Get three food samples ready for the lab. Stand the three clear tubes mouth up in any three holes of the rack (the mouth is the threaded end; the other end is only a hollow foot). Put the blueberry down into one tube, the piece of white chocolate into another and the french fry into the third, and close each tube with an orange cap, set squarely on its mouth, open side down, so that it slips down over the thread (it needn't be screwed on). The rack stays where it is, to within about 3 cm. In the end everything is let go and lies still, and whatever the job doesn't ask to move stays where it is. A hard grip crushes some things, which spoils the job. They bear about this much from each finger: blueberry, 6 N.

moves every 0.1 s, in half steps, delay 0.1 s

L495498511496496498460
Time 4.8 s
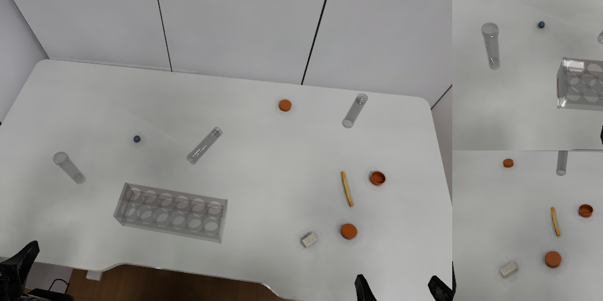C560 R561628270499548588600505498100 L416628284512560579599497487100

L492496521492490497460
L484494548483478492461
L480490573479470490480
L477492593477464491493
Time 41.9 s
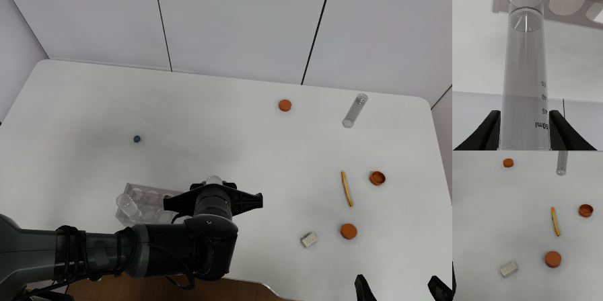C560 R561628270499548588600505498100 L495649314498574567400499498029

hold
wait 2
R487506506497496508500
R473510511496492519500
R442520521489486540500
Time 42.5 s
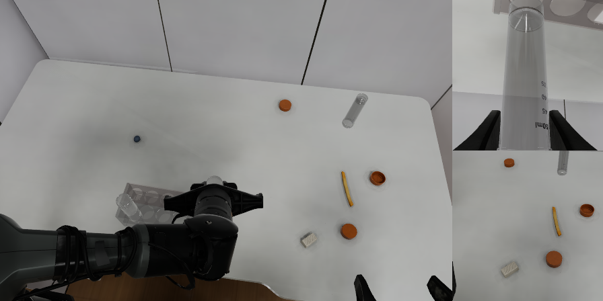C560 R560629270496548588600508500100 L495649314498574567400499498029

R417528528481482559500
R404530525474482572500
R402528522471484576500
R423518515475490561500
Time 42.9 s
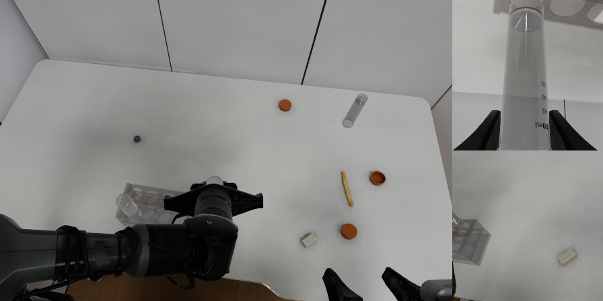C560 R545634274469553579590543507100 L495649314498574567400499498029

R443510511479494547500
R468504506489498525500
R486502504493500513500
R494502503
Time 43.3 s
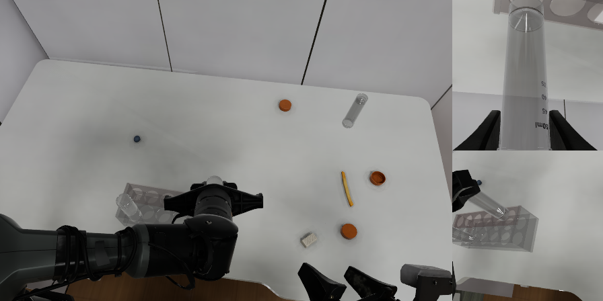C560 R538635275457552574580560505100 L495649314498574567400499498029

R498502504
R498502504
hold
hold
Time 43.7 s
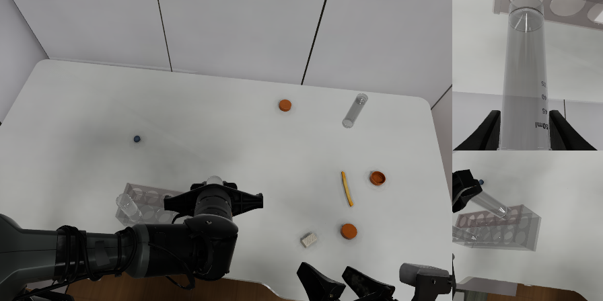C560 R538635275456552573580560505100 L495649314498574567400499498029

hold
hold
hold
hold
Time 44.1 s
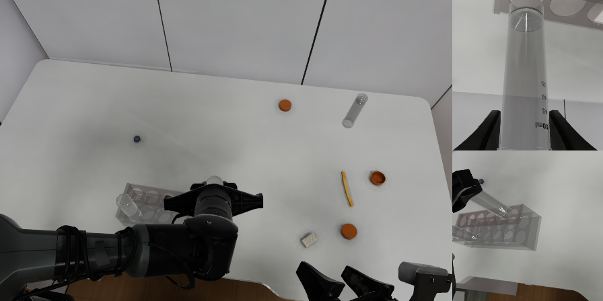C560 R538635275456552573580560504100 L495649314498574567400499498029

L502502502500500498490
L504504504
L504508504
L501512506
L499516506
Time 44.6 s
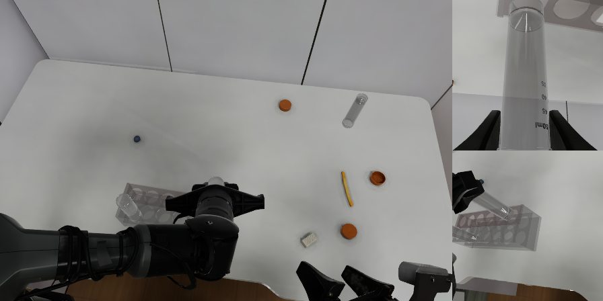C560 R538635275456552573580560504100 L496650314499575567400500499029

L497518506
L495520505
L493520507
L491518507
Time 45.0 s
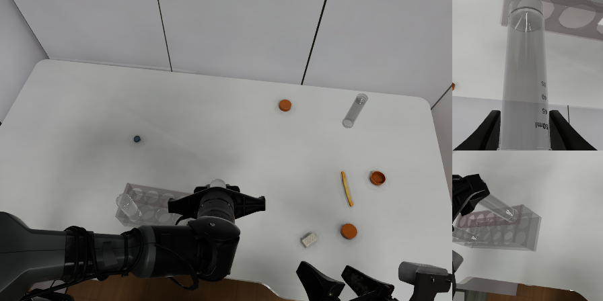C560 R538635275456552573580560504100 L496652314500575567400501498029

L489518505
L487518506
L488516503
L488516501
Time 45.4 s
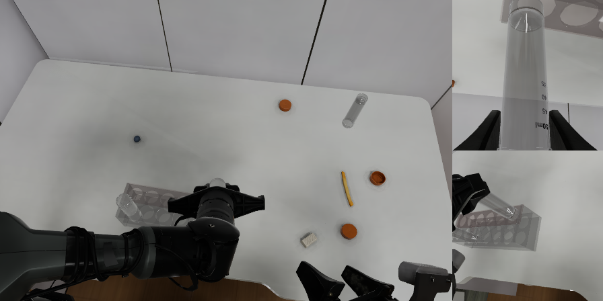C560 R538635275456552573580560504100 L496652315500574568400502498029

L488516501
L488516501
L488516499
L490516499
L490516499
L490514499
L488512499499498506490
L488510499
L488508499
L490506501
L490504499500498504490
L488506499
L486506502
L486506500
L486506500
L486506500
L486506500
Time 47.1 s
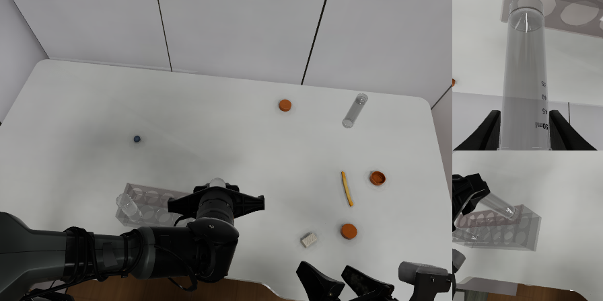C560 R538635275456552573580560504100 L496652315500573568400502498029

L486506500
L488506499
L492502501
L496500500
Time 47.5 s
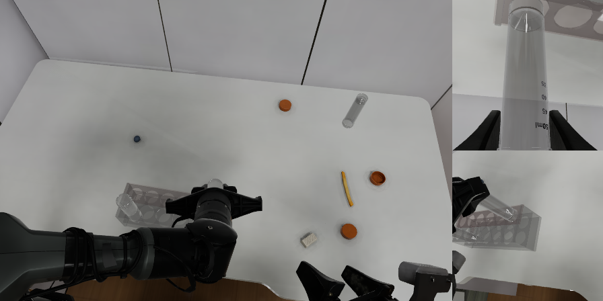C560 R538635275456552573580560504100 L495653315499573568400501498029

L496500502
L496500502
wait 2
L502494502
L504494502
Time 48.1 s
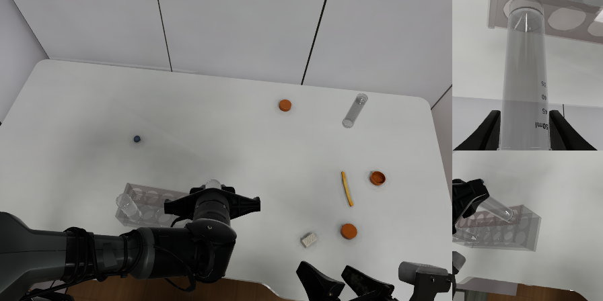C560 R538635275456552573580560504100 L494653315498574568400500497029

L504494502
L504494502
L504496502
L502496502
L502496502
L502496502
L502496500
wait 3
L502506500
L502512500
L504524500
L504538500
L504544500
L504546498
L504542498
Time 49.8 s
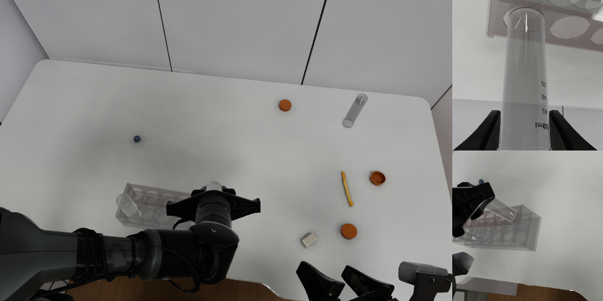C560 R538635275456552573580560504100 L494658315497573568400499497029

L502542498
L502544498
L502546498
L502542498
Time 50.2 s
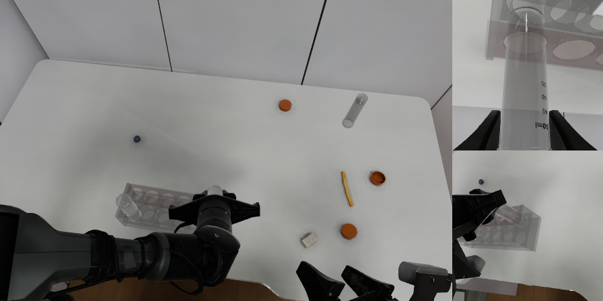C560 R538635275456552573580560504100 L494663315497573568400499497029

L502538498
L502526498
L500518496
L500514496
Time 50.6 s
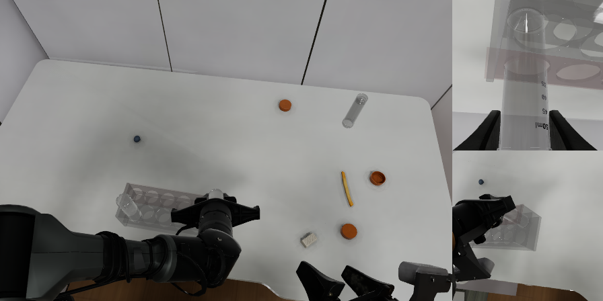C560 R538635275456552573580560504100 L495666315498573568400500497029

L498514496
L498512496
L500512496
L500510498
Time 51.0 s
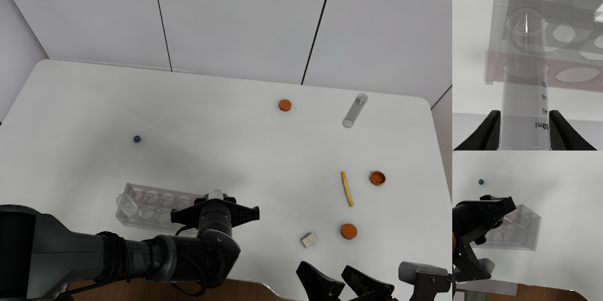C560 R538635275456552573580560504100 L495667315498573568400500497029

L500506498
hold
hold
hold
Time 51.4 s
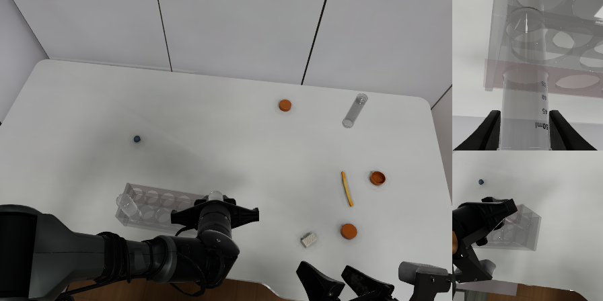C560 R538635275456552573580560504100 L495668315498574568400500498029

hold
R508492515502502498460 L500500500500500500514
R514482533504506496460 L500500500500500500514
R531464573505514491461 L500500500500500500509
R547448605508520485480
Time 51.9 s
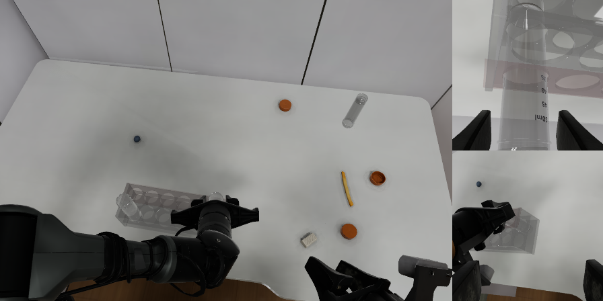C560 R539634280459554574580559501054 L495668315498574568400500498041

R558444636512522480492 L500490498
R566448649515522476500 L499480494
R571462657515522472500 L496452486500498498500
R571472659513520470500 L494426481499496494500
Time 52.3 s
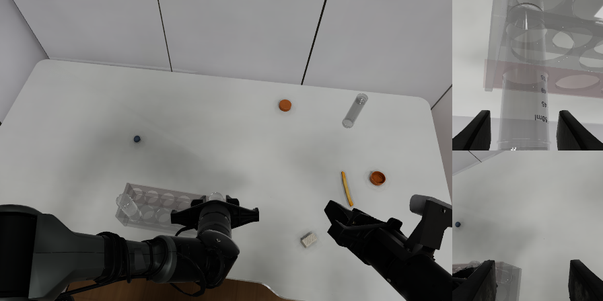C560 R549628303474554580585551493047 L494667314498574567400500498041

R571488659512518468500 L470400481495478478500
R573500656512516468500 L450388486489462461500
R572516653512514468500 L418388490481442440500
R572526651510512467500 L392396491475428428500
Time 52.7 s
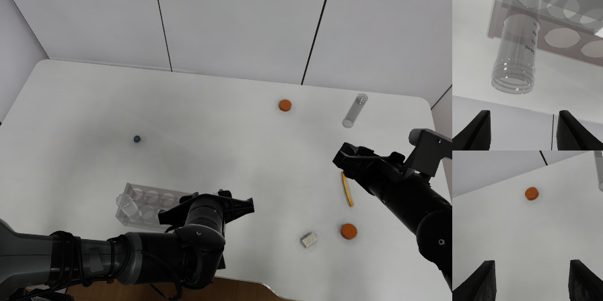C560 R560631329492556583592537484047 L489650312503577564403518482041

R569540643510512467500 L377408484472420421500
R569548641510510469500 L378418476470418417500
R568564631510508467500 L383430464470420415500
R567572625510506465500 L390440455470422413500
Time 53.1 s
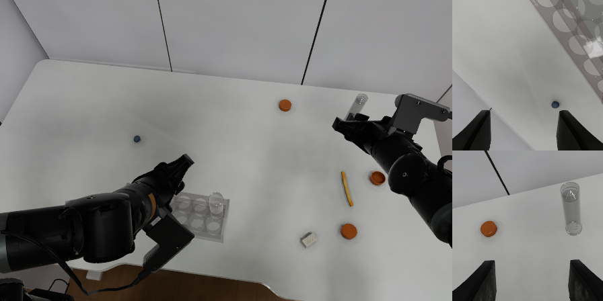C560 R572644352506555583595521479047 L469635310513582555439550439041

R559580610510504467500 L399450448467426411500
R556584600508502469500 L404458441467428411500
R543564573509500475500 L418466435467432409500
R531542555508498479500 L429472432467434407500
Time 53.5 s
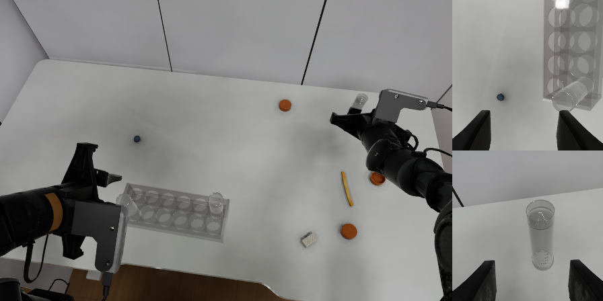C560 R581662368517552583597506476047 L451628301531580551497555416041

R516510532509498487500 L443480430467440405500
R507490521507498493500 L453484429467444405500
R502480514507498495500 L466486432469452407500
R499478512506498497500 L476488434471458411500
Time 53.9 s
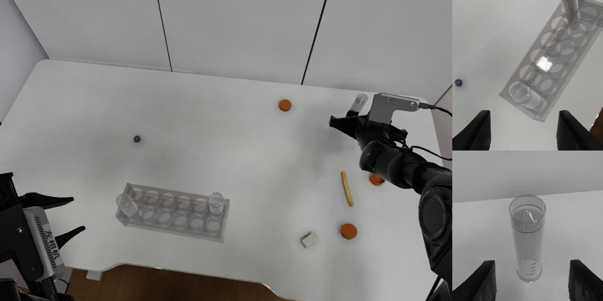C560 R583666371519551584597502476047 L441625290552567553549528417041

R499480510506498497500 L488490449477468428500
R499480508 L498490462485478445500
R499484506 L504488479492490467500
R498488504 L507488489498498480500
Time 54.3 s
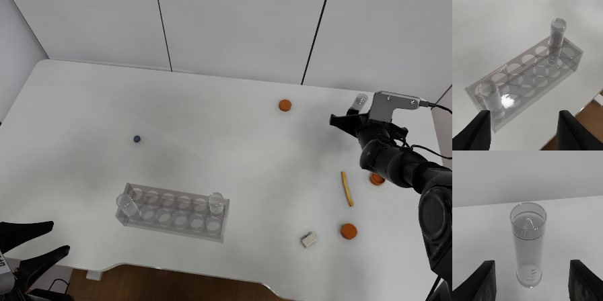C560 R583665371519550585597502477047 L438626284562555556566501425041

R500488504 L507486495501500488500
R500492502 L506488497503502492500
R500494500 L506488497503502494500
R500494500 L506488497503502494500
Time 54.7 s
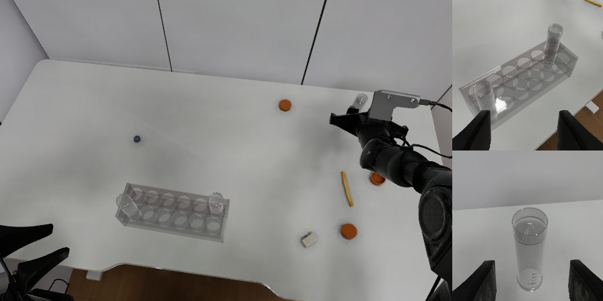C560 R583664372519549585597501478047 L438626284563554556566499425041

R500496500 L504490498
L502492498
L502496498
hold
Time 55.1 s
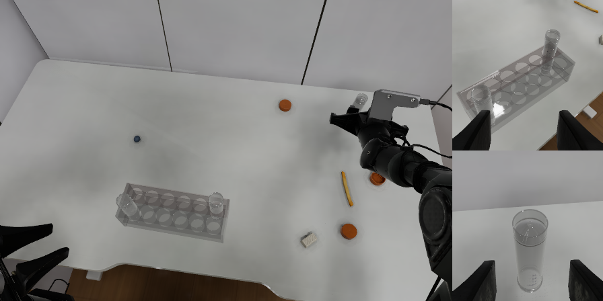C560 R583664372519549585597501478047 L439625283565552556566498425041

hold
hold
hold
R501502506
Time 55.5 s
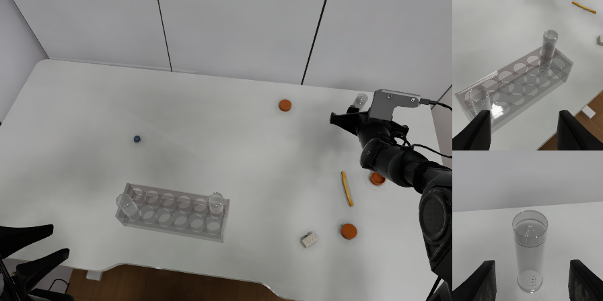C560 R583663372519548585597501478047 L439625283565552555566498425041

R503506512
R505514528
R508526537
R509538543
R509544543
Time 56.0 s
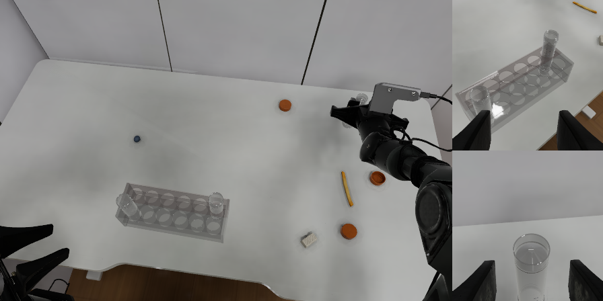C560 R584663378519546587597502477047 L439625283565552556566498425041

R506542532
R505538522
R503530510
R502526502
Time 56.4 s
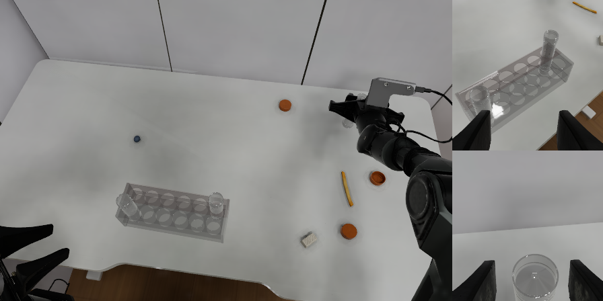C560 R585666383519546587597502478047 L439625283565552556566498425041

R502524498
R502522498
R502522498
R502522498
R502520496
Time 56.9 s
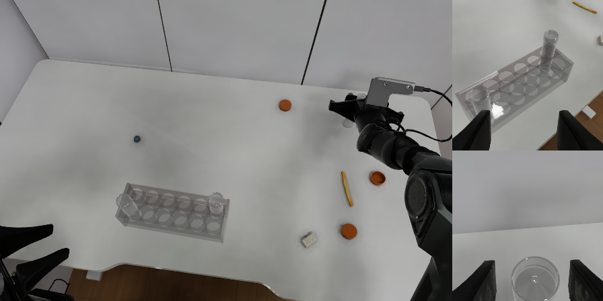C560 R585667383519547586597502478047 L439625283565552556566498425041

R500512498
R500506498
hold
hold
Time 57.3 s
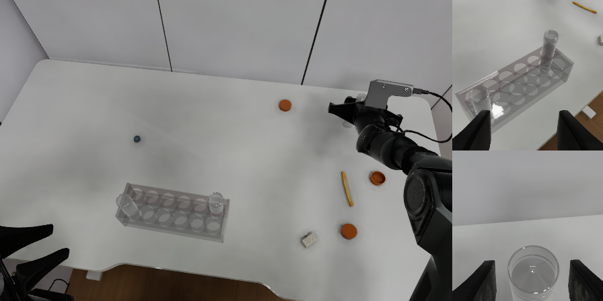C560 R585669383519548585597502477047 L439625283565552556566498425041

hold
R500500500502500500475
R500500500502500500475
R500500500502500500487
R500500500502500498495
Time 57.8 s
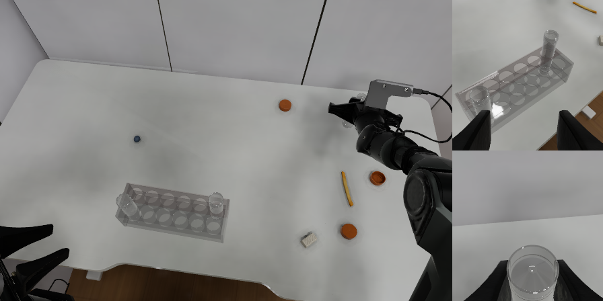C560 R585669383519548586597502477027 L439624283565552556566498425041

R500500500502500498495
R500500500500500500495
R498500498500500500505
hold
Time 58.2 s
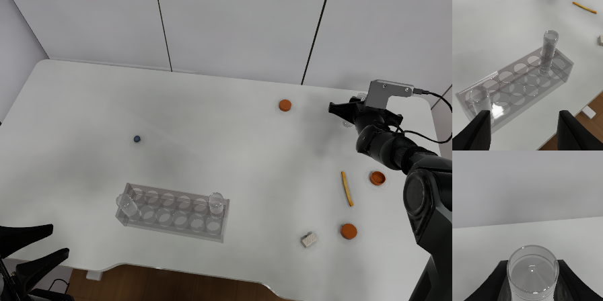C560 R586669383520548586597502477027 L439624283565552556566498425041

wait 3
R500490498 L511486505491496495512
R500480498 L521472508485494492512
R485472490496506519500 L551446524468486482506
R470464481492512537500 L575426539453480473500
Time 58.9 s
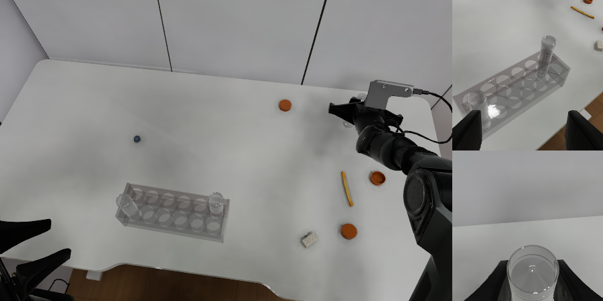C560 R586668382519549585597503476027 L442620284566553554568491427053

R438468469488522570500 L598418565439472465500
R409478460487528594500 L612420581435468461500
R379484452483532611500 L619438605433464460500
R361484446477530615500 L621452619433460460500
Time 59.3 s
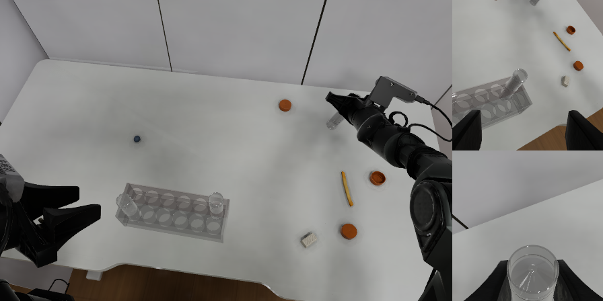C560 R574664377508561579582541460027 L459605297568556547573454448053

R347470446476526618500 L618474633435460461500
R341456446476522618500 L613490642435458461500
R336434445476518618500 L602512649437456463500
R336420445473516616500 L597528654439456465500
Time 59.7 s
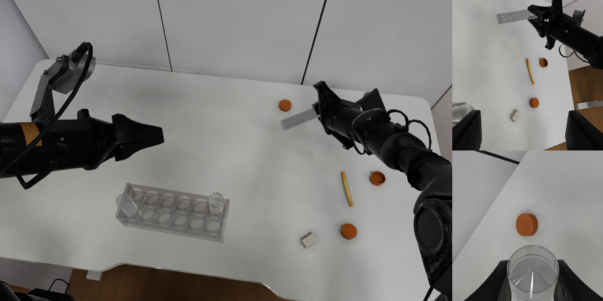C560 R549659368479567571536573441027 L478602320570558542568427487053

R340402442473510612500 L582546649444458466500
R344390442473506610500 L572552645448458468500
R358380440474500602500 L549550611459468477500
R368372439475496598500 L534542583470476483500
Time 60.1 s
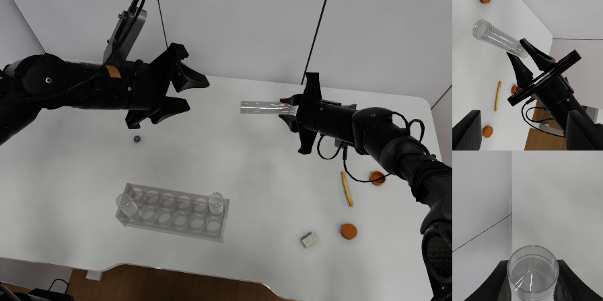C560 R526644360447555565486570430027 L490610345570558541553419525053

R401392449481494577500 L519526542483486490500
R427412460487494558500 L510514519491494495500
R459444475494494533500 L505508505
R476464485498494518500 L502508504
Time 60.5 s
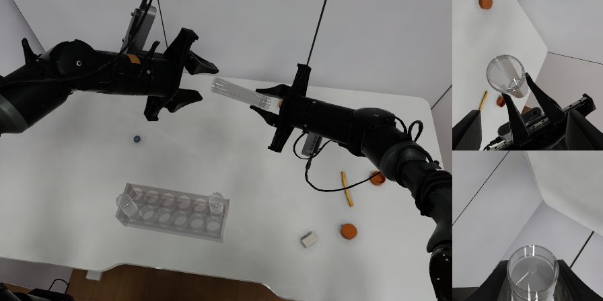C560 R513631355431540561465554424027 L492612350570558542548418533053

R485476490499496510500 L502510502
R487480489501496508500 L502510502
R489480491501496506500 L502508502
R489480491503496506500 L500506500
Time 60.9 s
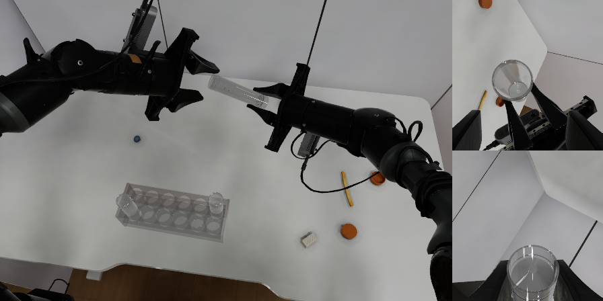C560 R513630354430539560464553423027 L492613350570558541548419533053

R491482493503496506500
R493488495
R496494496
hold
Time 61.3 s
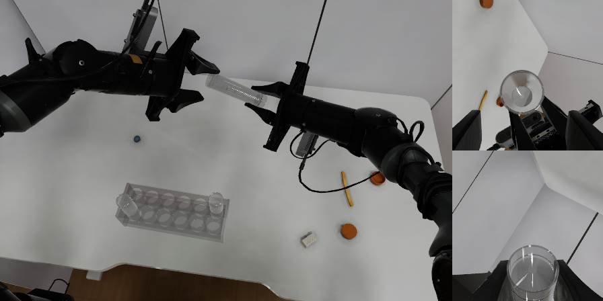C560 R512628353429537559464553423027 L492613350570558541548419533053

hold
hold
hold
L504506502
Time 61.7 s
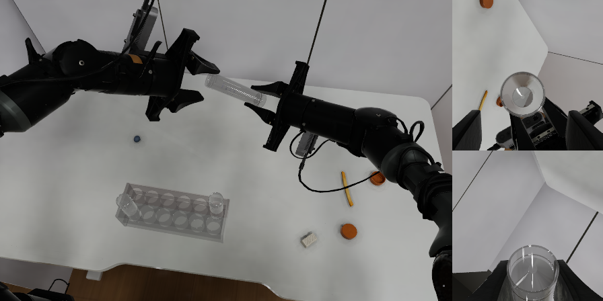C560 R512628353428537559464553423027 L492613350570558541548419533053

L509508505
L518518512
L526522519500498498500
L535520520
L536518518
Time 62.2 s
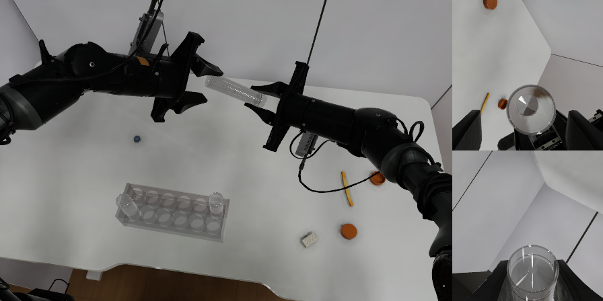C560 R512628353428537559464553423027 L495618353570559541547419536053

L530512515
L523506511
L515500506
L510496503
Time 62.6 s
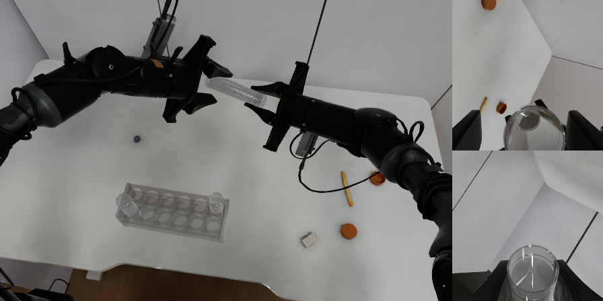C560 R512628353428537559464553423027 L498621355570559541547419536053

L508494501
L508494499
L508494499
L506494499
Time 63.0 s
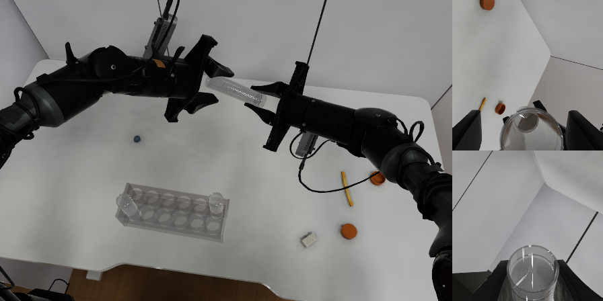C560 R512628353428537559464553423027 L499620355570558541547419535053

L502496500
hold
hold
hold
L500500500500500500468
